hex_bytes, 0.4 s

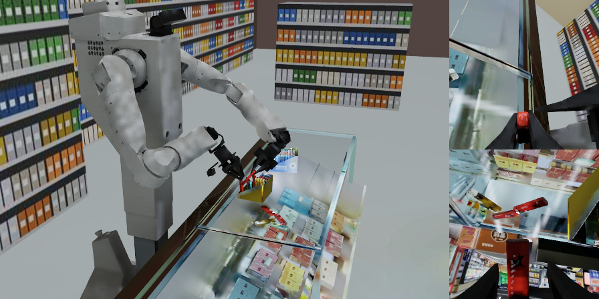R 66 746 1726, 63 73 -27, 23 15 96, 44. L 117 723 1713, -59 41 -69, -74 -61 27, 10. Camera 891, 0 34 94, 100 0 0

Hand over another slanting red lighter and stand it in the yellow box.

7E372682380A98A9528036728F65D3B51849830FFF
